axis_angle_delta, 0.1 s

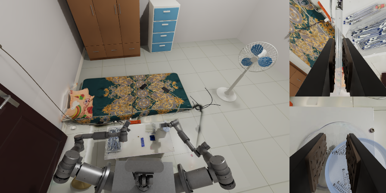R 606 -239 47, 44 6 -90, 14 -99 0, 20. L 439 205 306, 46 12 -88, -80 49 -35, 7. Camera -87 4 1498, 62 1 -79, 3 -100 1

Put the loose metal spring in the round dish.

right position: -0.3 -1.0 -0.1; rotation: -0.86 -0.47 0.19 0.1; gripper: 1.8
left position: -0.3 -0.6 -0.3; rotation: -0.08 0.95 0.32 0.7; gripper: 0.4
